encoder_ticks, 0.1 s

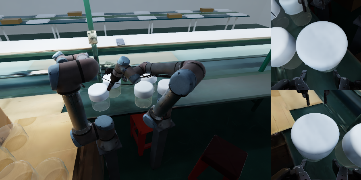R joints 114 -112 132 -138 -83 157, 315 94 239, 37 30 -88, 75 -66 9, 60. L joints 93 -85 101 -93 -118 -35, 457 264 230, -16 -47 -86, -69 68 -24, 60. Camera -662 319 969, 72 -33 -61, -41 -91 0
3347,776,3547,480,1102,3836,60,3108,1079,3197,992,705,1649,60

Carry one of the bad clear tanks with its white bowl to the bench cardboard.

3356,783,3550,467,1097,3862,60,3110,1081,3198,990,700,1647,60
